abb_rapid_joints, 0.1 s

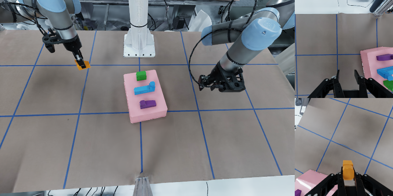R joints 41 -76 132 -109 111 125, 388 -319 234, 9 -4 -100, -92 -40 -6, 31. L joints -61 -125 -103 -70 -129 -39, 580 318 273, 0 -1 -100, -2 -100 1, 54. Camera 861 -12 789, -42 6 -91, 5 100 5
T_ROB_R: MoveAbsJ [41.5,-76.2,131.8,-109.0,111.3,124.7], vmax, fine, tool0;
T_ROB_R: g_MoveTo 31.5;
T_ROB_L: MoveAbsJ [-60.6,-125.2,-103.1,-69.9,-128.8,-38.7], vmax, fine, tool0;
T_ROB_L: g_MoveTo 53.8;

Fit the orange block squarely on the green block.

T_ROB_R: MoveAbsJ [41.1,-74.7,130.6,-109.3,111.4,125.5], vmax, fine, tool0;
T_ROB_R: g_MoveTo 0.2;
T_ROB_L: g_MoveTo 54.3;
